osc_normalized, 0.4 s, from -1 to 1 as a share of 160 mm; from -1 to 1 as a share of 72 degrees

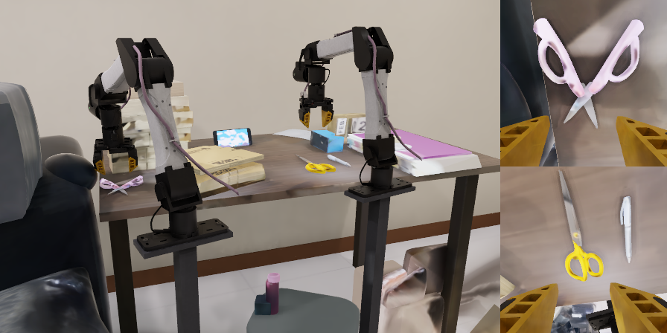R 314 -309 148, -1 0 -100, -36 -93 0, 52. L 397 357 68, 16 -5 -99, -25 -97 1, 65. Camera -859 632 433, 83 -48 -28, -50 -86 -1

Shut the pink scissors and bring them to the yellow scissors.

[0.000, 0.000, 0.000, 0.000, 0.000, 0.000, -0.12, 0.012, -0.004, -0.048, 0.000, 0.000, 0.000, -0.36]
